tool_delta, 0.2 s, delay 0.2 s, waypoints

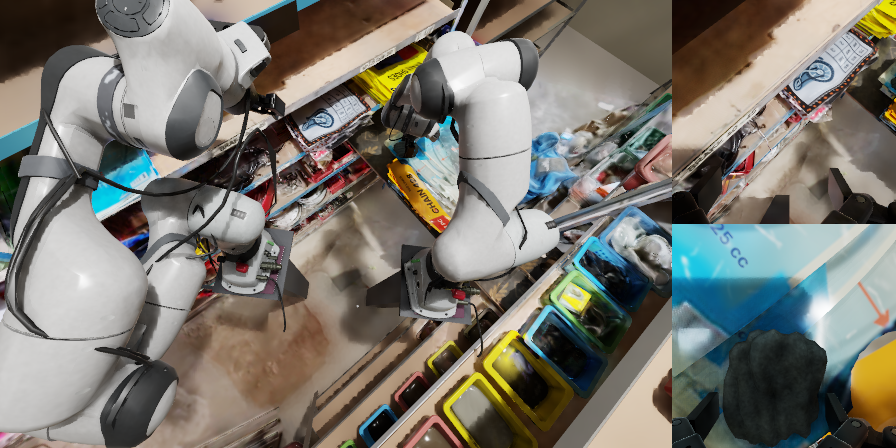R 328 974 698, 1 100 0, -1 0 -100, 88. L -174 471 432, 5 89 45, 99 1 -13, 88. Camera 1167, 1 95 32, 100 -2 0

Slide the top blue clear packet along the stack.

R498501499500500502499
